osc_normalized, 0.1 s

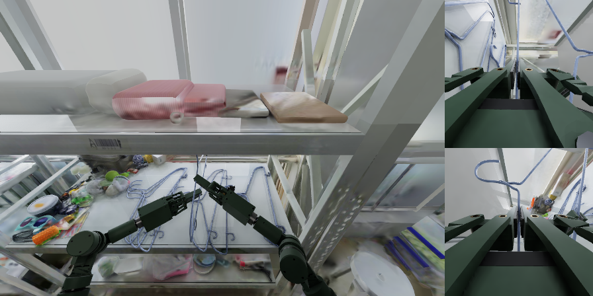R 500 84 223, 57 80 17, 30 -1 -95, 4. L 526 101 119, 57 -82 -1, 1 0 100, 4. Base. Camera 107 0 622, 83 0 -55, 0 -100 0

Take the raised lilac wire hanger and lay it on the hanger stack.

[0.000, 0.000, 0.000, 0.000, 0.000, 0.000, 1.00, 0.000, 0.000, 0.000, 0.000, 0.000, 0.000, 0.38, 0.000, 0.000, 0.000]
